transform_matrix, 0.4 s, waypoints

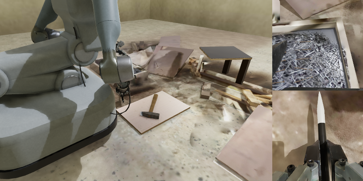R 200 3 38, 25 48 -84, 89 -46 0, 10. L 415 226 226, 79 -9 -61, -14 -99 -3, 101. Camera -360 -881 685, 53 69 -50, 79 -61 0
right matrix: 0.393 0.886 0.246 0.200 0.747 -0.463 0.477 0.003 0.536 -0.004 -0.844 0.038; gripper: 0.010
left matrix: 0.597 -0.137 0.790 0.415 -0.104 -0.990 -0.093 0.226 0.795 -0.027 -0.606 0.226; gripper: 0.101

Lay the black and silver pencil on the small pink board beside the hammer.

right matrix: 0.486 0.816 0.314 0.213 0.686 -0.578 0.441 -0.046 0.541 0.001 -0.841 0.048; gripper: 0.000
